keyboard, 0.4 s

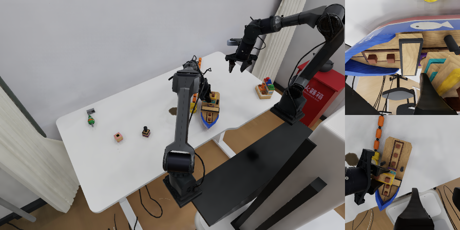R 303 656 834, -9 99 7, 99 8 12, 51. L 189 815 799, 49 87 -8, 19 -1 98, 31. Camera 932, 0 77 64, 100 0 0

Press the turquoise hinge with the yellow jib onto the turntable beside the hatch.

L> a2 f3 x31
